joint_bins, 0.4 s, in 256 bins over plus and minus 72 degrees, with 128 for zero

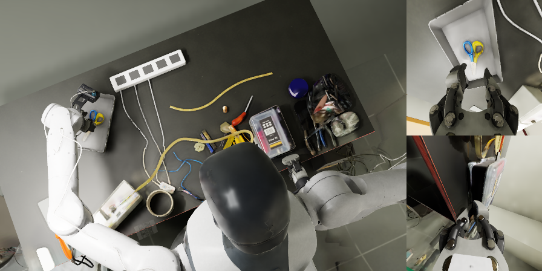R joints -114 -18 29 -125 -153 33 68, 175 -276 25, 88 -2 -48, 48 -1 88, 0. L joints 8 -49 -3 -55 15 -35 -59, 551 323 84, 14 -15 -98, -77 -64 -1, 35. Camera 48 104 1800, 18 -7 -98, -39 -92 0

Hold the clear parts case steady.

130 127 129 129 130 126 127 0 129 138 129 99 149 117 146 74
